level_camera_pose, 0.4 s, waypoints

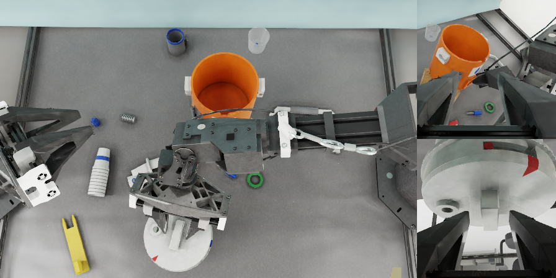R -53 646 30, -12 86 -49, 97 0 -24, 33. L -170 454 154, 79 27 56, 62 -39 -68, 33. Camera 810, 0 96 28, 100 0 0
R487662257488586451597500476033 L458614288579527556562461432033

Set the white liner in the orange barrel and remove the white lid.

R487663256489586451597500477032 L458614288579527556562461432034
